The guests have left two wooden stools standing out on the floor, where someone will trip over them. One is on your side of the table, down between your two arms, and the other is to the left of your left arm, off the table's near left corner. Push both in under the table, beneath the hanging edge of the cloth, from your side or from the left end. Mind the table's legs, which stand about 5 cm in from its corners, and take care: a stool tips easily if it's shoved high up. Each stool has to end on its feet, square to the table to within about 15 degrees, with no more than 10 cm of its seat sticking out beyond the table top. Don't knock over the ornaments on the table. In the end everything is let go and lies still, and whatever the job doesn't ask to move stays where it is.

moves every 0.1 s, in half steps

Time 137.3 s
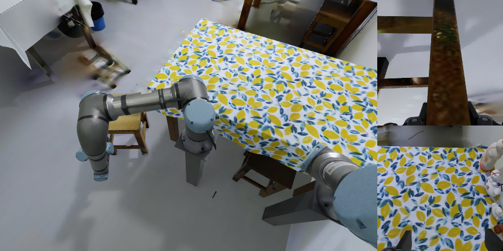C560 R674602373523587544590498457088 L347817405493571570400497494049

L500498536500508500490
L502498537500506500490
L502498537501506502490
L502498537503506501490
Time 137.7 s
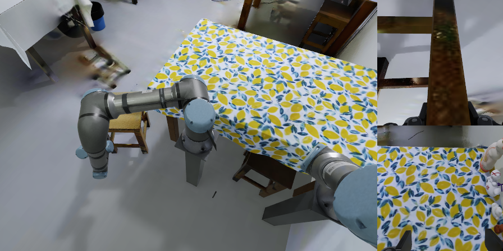C560 R674602373523587544590498457088 L347817409495571570400497497048

L502498537503508501490
L502496537502508499490
L502496537502508499490
L505496538500508500490
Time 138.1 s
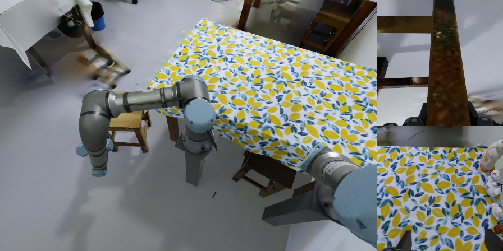C560 R674602373523587544590498457088 L347817413498571570400497500049

L504496536500506500490
L504496536500506500490
L502498532
L502498526
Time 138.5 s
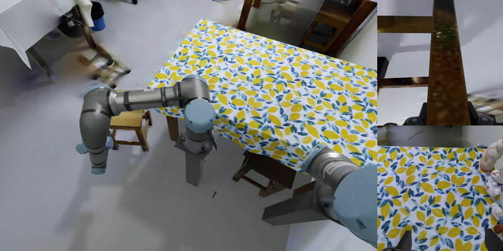C560 R674602373523587544590498457088 L348817417499571570400497502049

L502498517
L501498511
L499498507
L498496505
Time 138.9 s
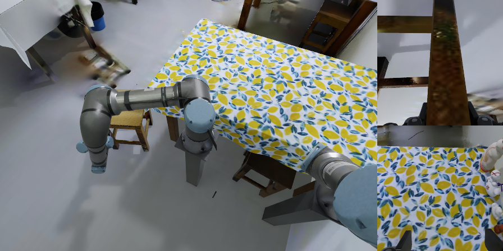C560 R674602373523587544590498457088 L348817418500571570400497503048

L498496505
L498496505
L497496504
L497496504
L497496504
L497496504
L497496504
L497496504
L497496504
L499496507501502502490
L501496511
L502496517500504500490
L504496522
L506496526500506500490
L506496530
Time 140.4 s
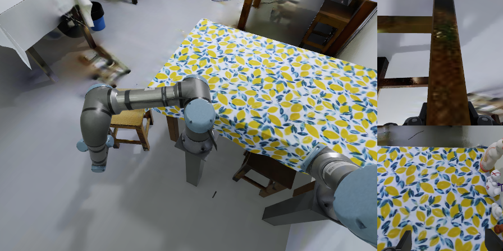C560 R674602373523587544590498457088 L349817420501571570400497504049

L507496532500506500490
L507496532502506499490
L508496534502506499490
L508496534502506499490
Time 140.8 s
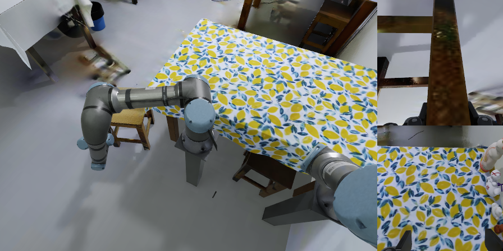C560 R674602373523587544590498457088 L350817424503571570400497506049

L510498535502506499490
L510498535500506500490
L510498535500506500490
L510496535500506500490
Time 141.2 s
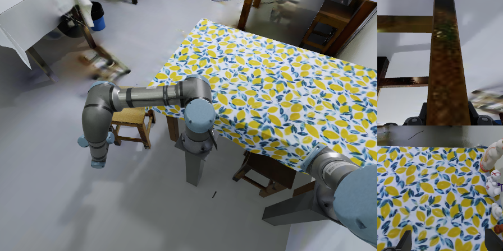C560 R674602373523587544590498457088 L352817427504571570400497509049

L510498535500506500490
L512498534500506500490
L512496534500506500490
L512496534500508500490
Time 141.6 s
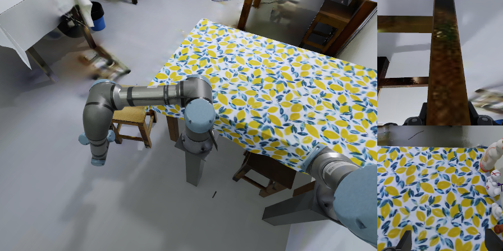C560 R674602373523587544590498457088 L353817431506571570401497511049

L512496534500508500490
L512496534500508500490
L510496535501506502490
L510496535501506502490
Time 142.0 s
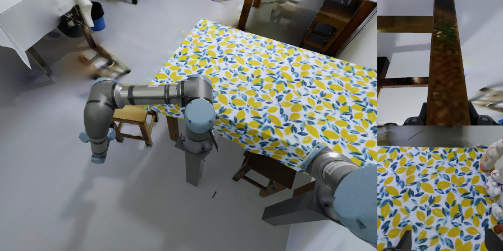C560 R674602373523587544590498457088 L355817435508571570401498514049

L510496535
L512496534500506500490
L512498534502506499490
L514498533502506499490
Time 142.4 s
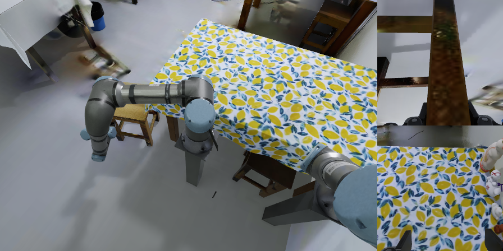C560 R674602373523587544590498457088 L356817438509571570401497516049

L514498533502506499490
L515496535500506500490
L515496535500506500490
L515496535500506500490
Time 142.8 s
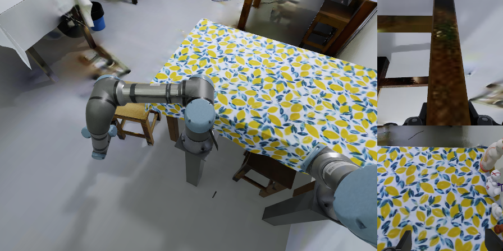C560 R674602373523587544590498457088 L358817442511571569402498519049

L514496533
L514496533500506500490
L514496533
L514496533501506502490
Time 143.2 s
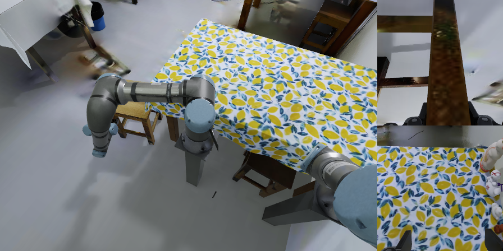C560 R674602373523587544590498457088 L360817445513571569402498521049

L514496533
L514496533501506502490
L514496533
L514498533502506499490
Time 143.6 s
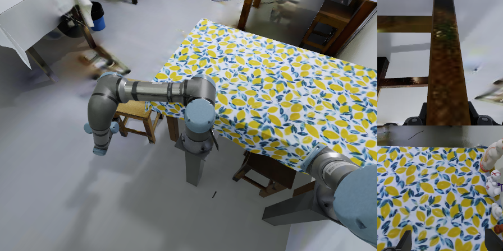C560 R674602373523587544590498457088 L362817449514571569403497523048

L516498532
L516498532
L517496534502504499490
L517496534500504500490
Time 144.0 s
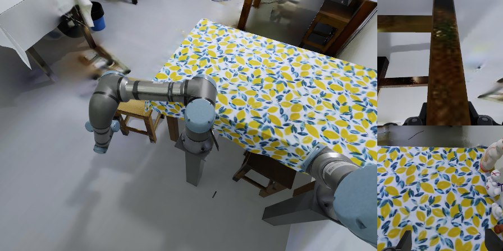C560 R674602373523587544590498457088 L364817452515571569403498524049

L517496534500506500490
L516496532
L516496532
L518496531500506500490
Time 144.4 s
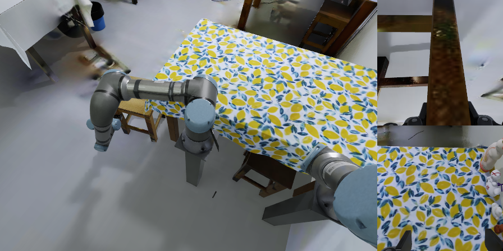C560 R674602373523587544590498457088 L366817456517571568404498526049

L518496531
L518496531
L518496531501504502490
L518496531501504502490
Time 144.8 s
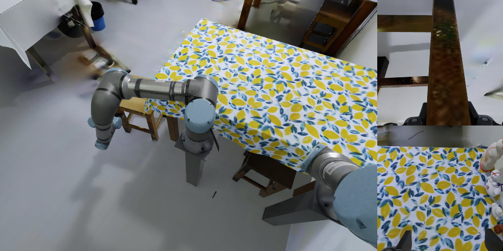C560 R674602373523587544590498457088 L368817459518571568404498528049

L518496531501506502490
L518496531
L519496531
L519496531502506499490
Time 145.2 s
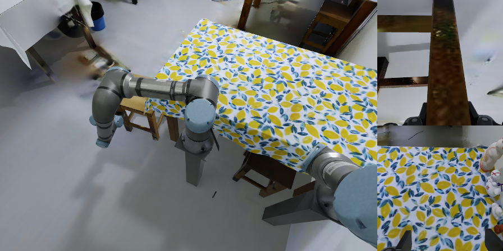C560 R674602373523587544590498457088 L371817462519571568405497530049

L519496531
L519498531
L520496532502506499490
L520496532
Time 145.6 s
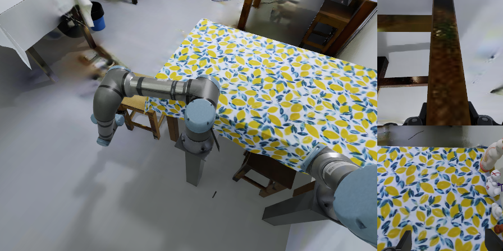C560 R674602373523587544590498457088 L373817465520571567405497532049

L519496531500506500490
L518496527
L512496521
L507496514
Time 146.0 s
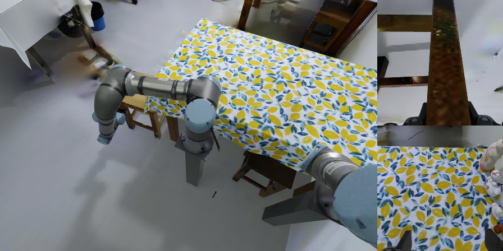C560 R674602373523587544590498457088 L375817468522571567406497533048

L503496510
L502496508
L499496507
L497496504
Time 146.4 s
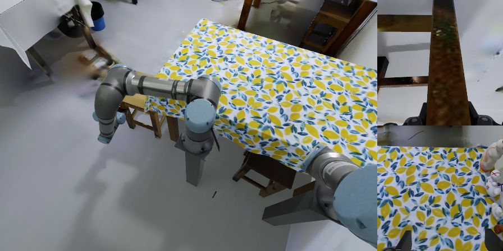C560 R674602373523587544590498457088 L376817469522571567406498534048

L496496502
L496496502
L496496500
L496496500
L496496500
L496496500
L496496500
L496496500
L499496503
L503496505
L509496509
L512496512
L518496514500502500490
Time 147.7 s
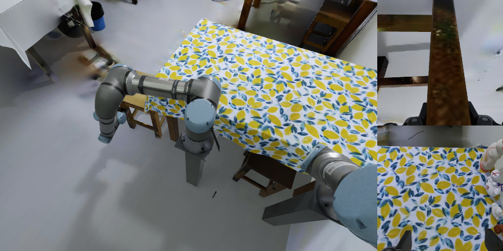C560 R674602373523587544590498457088 L377817470522571567406498534049

L521498516
L524498517
L525498519500504500490
L525498519
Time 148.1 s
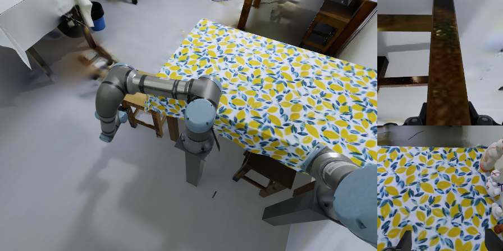C560 R674602373523587544590498457088 L380817472523571566406498535048

L525498519
L525498519500504500490
L525498519
L526498521500506500490
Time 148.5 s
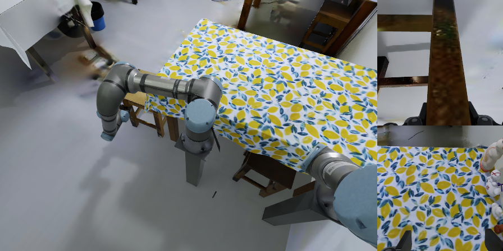C560 R674602373523587544590498457088 L383817474524571566407498536048

L526498521
L526498521
L526498521500506500490
L524498522
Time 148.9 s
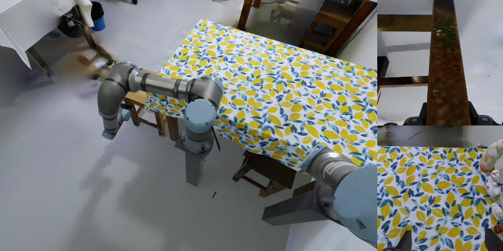C560 R674602373523587544590498457088 L386817476525571566408498538049

L523498524500506500490
L523498524500506500490
L523498524502506499490
L521498525500506500490
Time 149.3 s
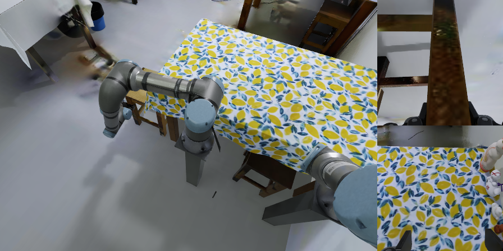C560 R674602373523587544590498457088 L389817479527571565409498540049

L521498525500506500490
L519498526500506500490
L519498526500506500490
L518500527500506500490
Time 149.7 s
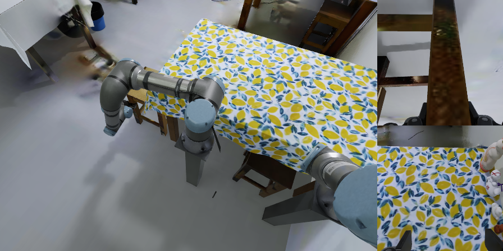C560 R674602373523587544590498457088 L391816482529571564410498543048

L518500527500506500490
L518500527500506500490
L519502526500506500490
L520502528500506500490
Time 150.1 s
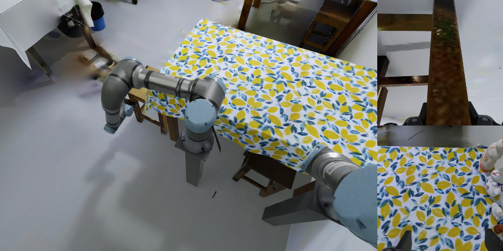C560 R674602373523587544590498457088 L393816485530571564411498545049

L520504528500506500490
L520504528500506500490
L519504529500506500490
L518504527502506499490
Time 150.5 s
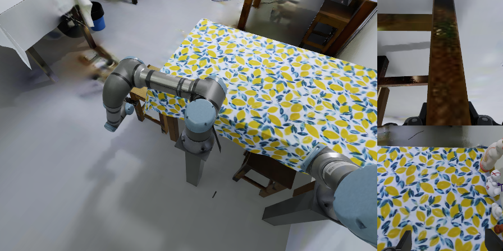C560 R674602373523587544590498457088 L395816489531571563412497547049

L518504527502506499490
L518504527502506499490
L519502529500506500490
L519502529499506498490
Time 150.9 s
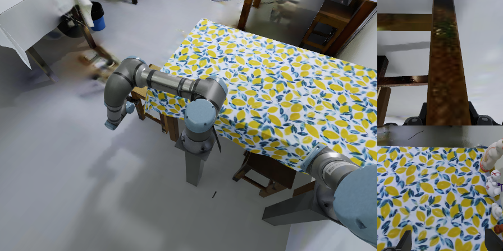C560 R674602373523587544590498457088 L397816492533571562413497549049

L520502528499506498490
L520502528499506498490
L519504526500506500490
L519504526500506500490
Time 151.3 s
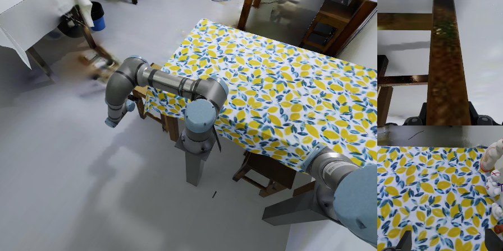C560 R674602373523587544590498457088 L399816496535571561414497551048

L519504526500506500490
L521504525500506500490
L521504525500506500490
L523504524500506500490
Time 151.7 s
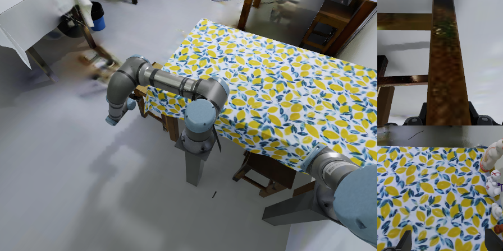C560 R674602373523587544590498457088 L401816499536571561416497553049

L523504524499506498490
L525504523499506498490
L525504523499506498490
L527504523
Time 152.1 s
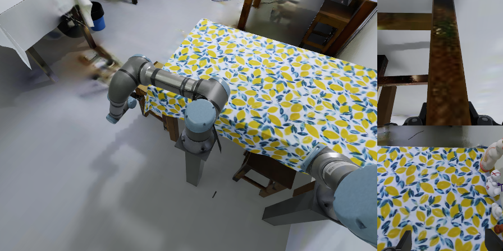C560 R674602373523587544590498457088 L403816502537571560417497555049

L526504521500506500490
L528504520
L529504519500506500490
L529504519
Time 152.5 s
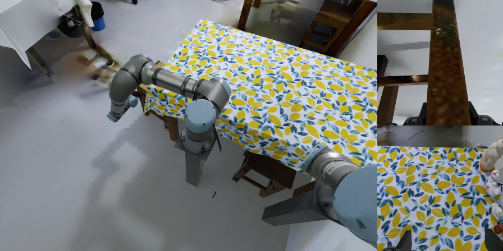C560 R674602373523587544590498457088 L406816505539571559418497557048

L531502518
L530502516500506500490
L531502514
L533504513
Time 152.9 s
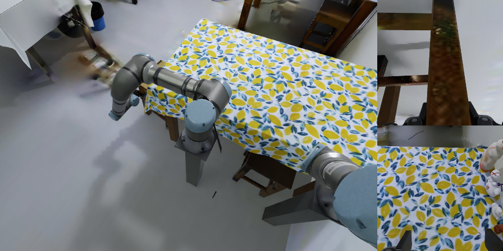C560 R674602373523587544590498457088 L409816507540571558419497559048

L533502513500506500490
L530502512
L528500511
L521500507
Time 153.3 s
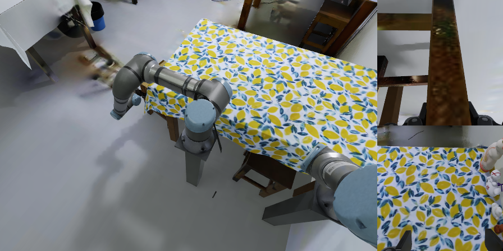C560 R674602373523587544590498457088 L413816508541571557420497560048

L513500505
L508498503
hold
hold
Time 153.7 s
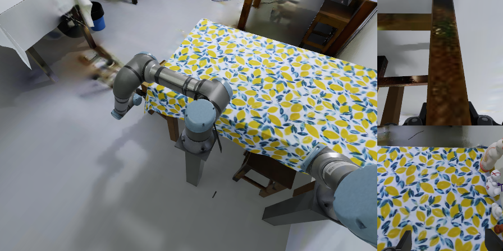C560 R674602373523587544590498457088 L415817508541571557421498561048

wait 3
L503498501
L507498501499502498490
L512498501
L517498503
L521498503
L525498501499504498490
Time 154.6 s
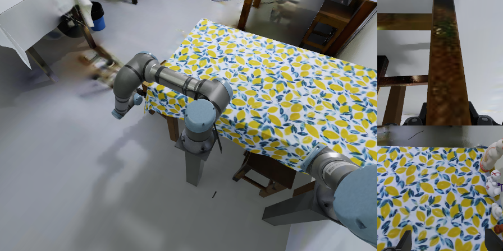C560 R674602373523587544590498457088 L417817509542571556421498561049

L526498503
L526498503
L528498502499504498490
L528498502500506500490
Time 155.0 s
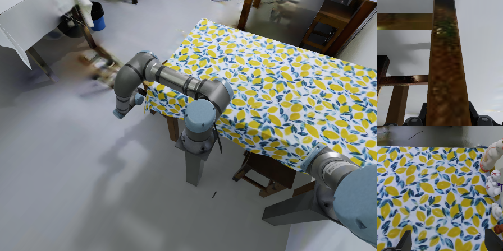C560 R674602373523587544590498457088 L420817509544571556422499563048

L528498502
L528498502500506500490
L529500499500506500490
L529500499500506500490
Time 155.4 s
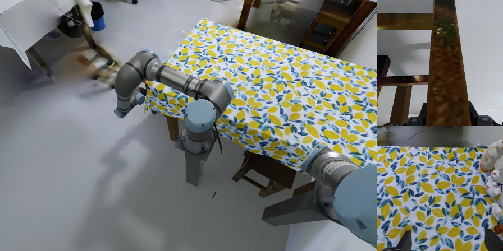C560 R674602373523587544590498457088 L423816509545571555423499564049

L529500499500508500490
L529500499500508500490
L529500499500510500490
L528500498500510500490
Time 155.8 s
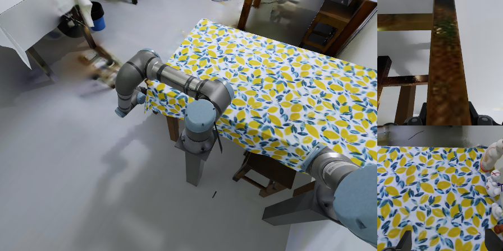C560 R674602373523587544590498457088 L427816509547571553426499567049

L530500497500510500490
L530500497500510500490
L529500495498512501490
L529500495498512501490
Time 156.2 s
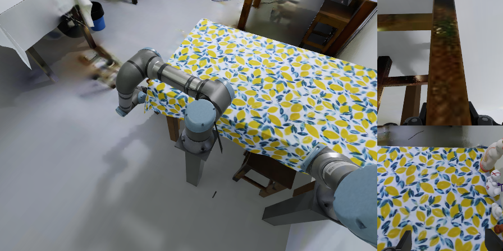C560 R674602373523587544590498457088 L430816509549571552428499569049

L529500495498514501490
L527500496500514500490
L529500495500514500490
L529500495500516500490
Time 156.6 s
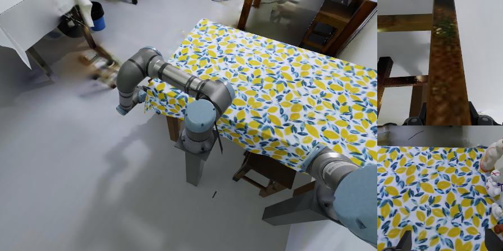C560 R674602373523587544590498457088 L434816509552571548433499574049

L529500495500516500490
L528500493500518500490
L528500493500518500490
L526500494500518500490
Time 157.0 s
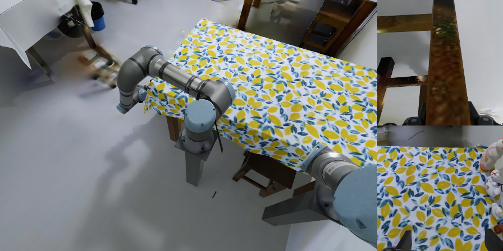C560 R674602373523587544590498457088 L437816508555571545438499578050

L526500494500518500490
L526500494498520501490
L526500494498520501490
L526500494498522501490
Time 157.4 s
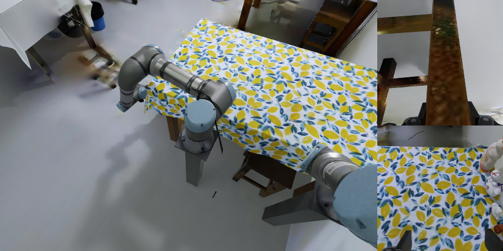C560 R674602373523587544590498457088 L441816507558571540444499583050

L526500494500522500490
L526500494500524500490
L525500492500524500490
L525500492500524500490
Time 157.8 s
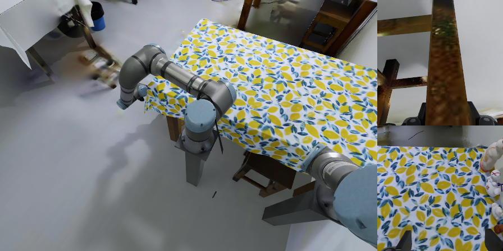C560 R674602373523587544590498457088 L444816507562571534452499588051

L527500491500524500490
L527500491500526500490
L527500491500524500490
L525500492498524501490
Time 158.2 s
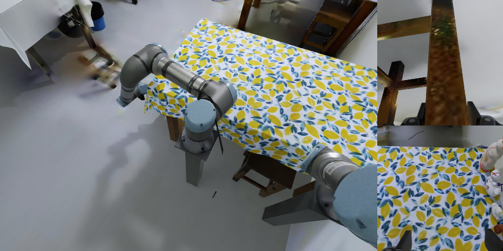C560 R674602373523587544590498457088 L447816506565571528461499592053

L519500493498518501490
L513500494498512501490
L506500495500508500490
L503500496
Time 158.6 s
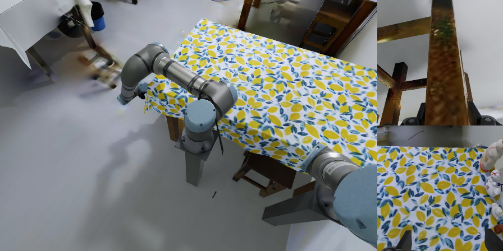C560 R674602373523587544590498457088 L449816506566571524467499594053

hold
hold
hold
hold
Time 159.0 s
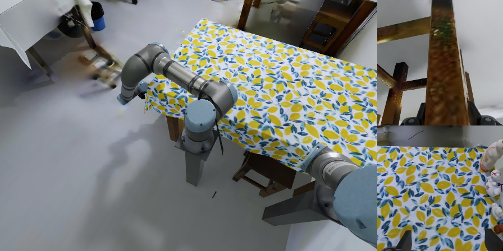C560 R674602373523587544590498457088 L449816506567571524468499595053

L499506498
L499510498
L501510497498500501514
L504508498498500501513
L513506498497500499514
